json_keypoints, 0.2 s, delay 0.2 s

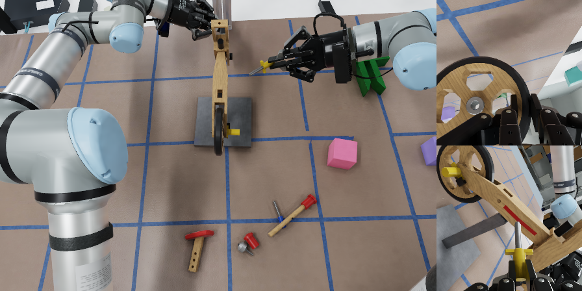R 646 -128 235, 9 93 -35, 47 28 84, 14. L 859 2 152, 8 -83 -55, 97 -6 24, 18. Camera 179 -17 801, 41 4 -91, -2 -100 -6
{"right": {"points": [635.8, -240.1, 277.3, 638.5, -133.1, 220.5, 654.2, -123.8, 248.9]}, "left": {"points": [848.8, 101.4, 217.4, 877.1, 0.3, 156.3, 840.6, 2.7, 147.1]}}

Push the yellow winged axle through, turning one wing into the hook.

{"right": {"points": [651.3, -243.5, 272.7, 675.7, -143.7, 209.8, 685.7, -137.7, 226.6]}, "left": {"points": [848.9, 101.4, 217.6, 868.8, 0.9, 154.2, 849.0, 2.2, 149.3]}}
